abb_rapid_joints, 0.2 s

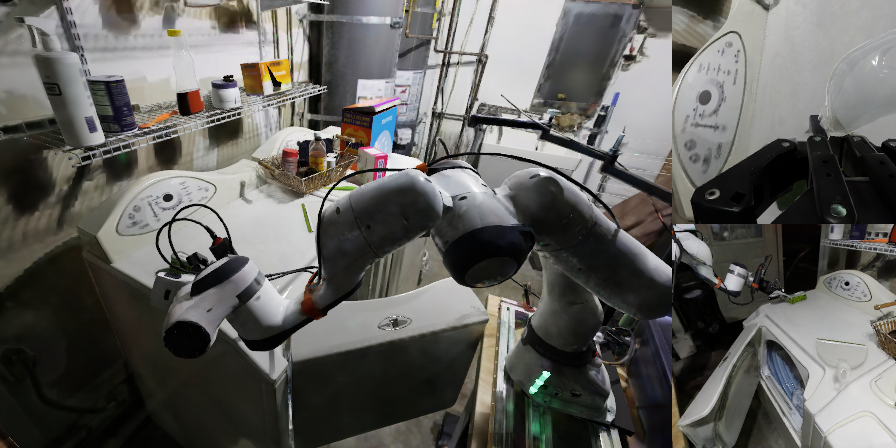R joints 42 56 -17 -71 -67 115 6, 782 206 64, 60 -73 -33, -52 -5 -85, 10. Camera 245 676 601, 34 -78 -52, -90 -43 6
MoveAbsJ [41.6,56.3,-17.4,-70.9,-66.8,115.5,6.1], vmax, fine, tool0;
g_MoveTo 9.9;

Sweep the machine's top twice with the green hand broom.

MoveAbsJ [41.7,58.3,-18.0,-69.2,-67.9,116.0,7.2], vmax, fine, tool0;
g_MoveTo 0.2;
